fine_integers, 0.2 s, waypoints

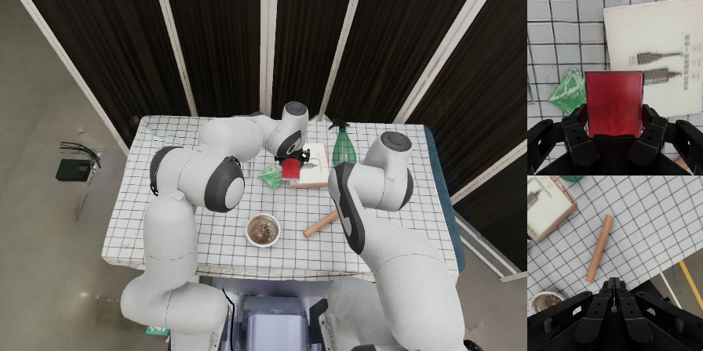R 323 -254 273, 0 -1 -100, -57 -82 1, 1. L 564 -68 104, 0 -5 -100, -5 -100 5, 68. Camera -86 44 1150, 49 0 -87, 2 -100 1
32281,-25416,27334,29921,-9322,-21,141,56355,-6793,10446,30938,-733,-27,6821

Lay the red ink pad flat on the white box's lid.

32287,-25412,27330,29924,-9320,-28,19,59927,-10204,8841,31383,-338,81,2815
